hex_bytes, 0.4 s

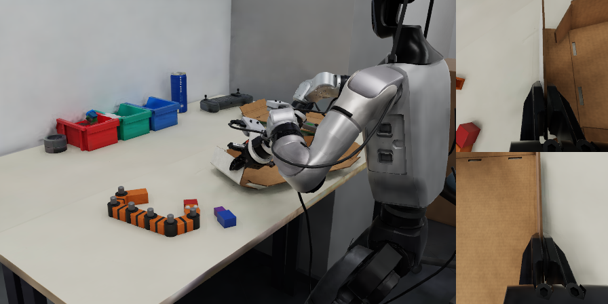R 132 441 1230, -54 78 -32, -48 3 88, 2. L 16 431 1041, -55 64 54, 83 32 46, 3. Camera 478, 0 35 94, 100 0 0

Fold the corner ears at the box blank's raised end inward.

8028008008008027FEFFF8238327DE917810949FFF
